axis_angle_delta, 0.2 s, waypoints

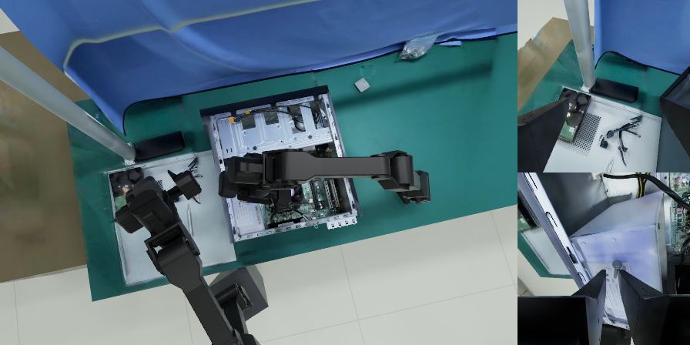R 225 141 173, -1 48 -88, -57 -72 -39, 12. L 357 309 278, 77 0 -64, 0 -100 0, 86. Camera 134 168 1140, 13 -10 -99, -52 -85 1

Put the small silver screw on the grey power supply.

right position: 0.0 -0.2 0.5; gripper: 1.2
left position: 0.0 0.0 0.0; rotation: -0.14 -0.24 -0.96 0.1
